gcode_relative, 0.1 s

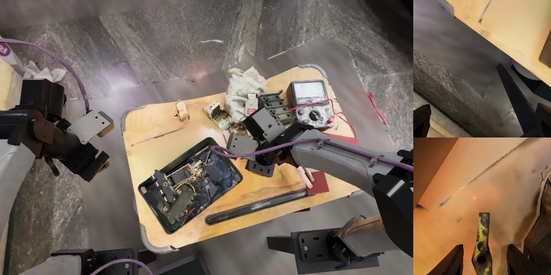R 241 -128 14, 9 18 -98, 93 -37 2, 35. L 258 276 159, 11 -11 -99, -69 -72 0, 88. Camera 53 21 798, 33 -3 -95, -9 -100 0

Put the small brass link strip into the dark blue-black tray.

T1 G91 G1 X2.8 Y-0.8 Z5.5 A-0.1 B-0.7 C-0.1 S35.0
T2 G91 G1 X0.0 Y0.0 Z0.0 A0.0 B0.0 C0.0 S89.6
